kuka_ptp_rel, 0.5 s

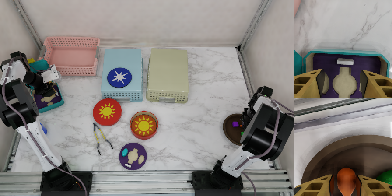R joints -31 94 51 -37 8 66, 240 -486 31, 6 -21 -98, -98 16 -9, 27. L joints 26 123 98 -59 21 89, 419 432 69, 23 -31 -92, -89 -44 -8, 42. Camera -170 -2 969, 51 -2 -86, -1 -100 1

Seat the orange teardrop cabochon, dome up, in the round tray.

R: PTP_REL {A1 0.01, A2 0.00, A3 -0.01, A4 0.03, A5 -0.23, A6 -0.22}
R: GRIP(0.0)
L: GRIP(41.9)
